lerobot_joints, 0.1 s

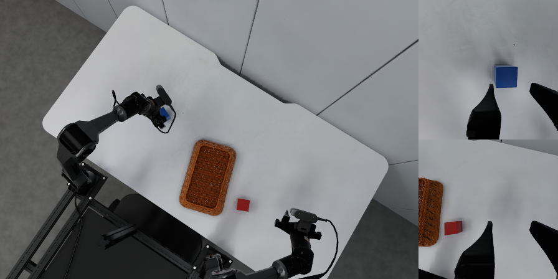R joints -44 86 -58 35 52 -79, 310 -451 195, 51 14 -85, 27 -96 0, 65. L joints -13 109 -68 -3 40 15, 374 211 92, 16 -6 -98, -39 -92 -1, 70. Camera 211 -145 1432, 14 9 -99, 54 -84 0
{"right_j1.pos": -44.2, "right_j2.pos": 86.3, "right_j3.pos": -57.7, "right_j4.pos": 34.8, "right_j5.pos": 51.6, "right_j6.pos": -79.2, "right_grip.pos": 65, "left_j1.pos": -13.1, "left_j2.pos": 109.4, "left_j3.pos": -68.0, "left_j4.pos": -3.3, "left_j5.pos": 39.6, "left_j6.pos": 14.7, "left_grip.pos": 70}

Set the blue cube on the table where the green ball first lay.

{"right_j1.pos": -44.2, "right_j2.pos": 86.3, "right_j3.pos": -57.7, "right_j4.pos": 34.8, "right_j5.pos": 51.6, "right_j6.pos": -79.2, "right_grip.pos": 66, "left_j1.pos": -13.2, "left_j2.pos": 112.4, "left_j3.pos": -67.6, "left_j4.pos": -3.6, "left_j5.pos": 36.3, "left_j6.pos": 14.9, "left_grip.pos": 69}
